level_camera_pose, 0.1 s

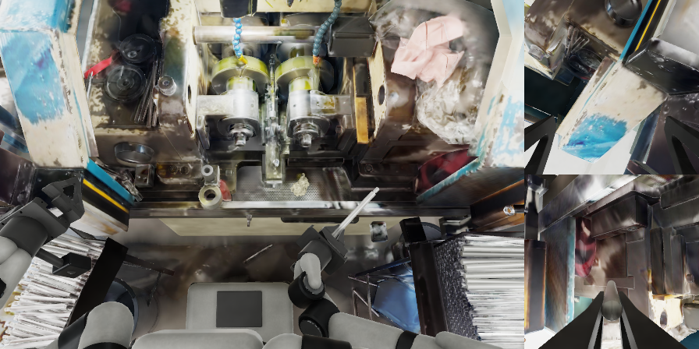R 177 843 157, 59 54 60, -71 -2 71, 12. L -352 609 172, -1 63 77, -84 41 -35, 89. Camera 1080, 0 94 33, 100 0 0
R544711289559554560429498571012 L412652293499563577416541465089

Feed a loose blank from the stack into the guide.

R537712292551554567421499561000
